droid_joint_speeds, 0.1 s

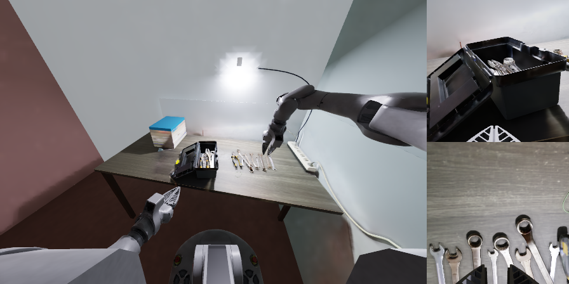R joints 22 -47 -94 -63 -28 59 62, 502 -316 206, 24 -5 -97, 20 98 0, 18. L joints 124 11 -7 -133 -1 4 -13, 280 201 130, 93 -25 -28, -30 -95 -14, 0. Base. Camera -119 25 652, 86 0 -51, 0 -100 1

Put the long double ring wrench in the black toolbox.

[0.00, 0.00, 0.00, 0.00, 0.00, 0.00, 0.00, 0.85, 0.00, 0.00, 0.00, 0.00, 0.00, 0.00, 0.00, 1.00, 0.050, -0.014, 0.04]
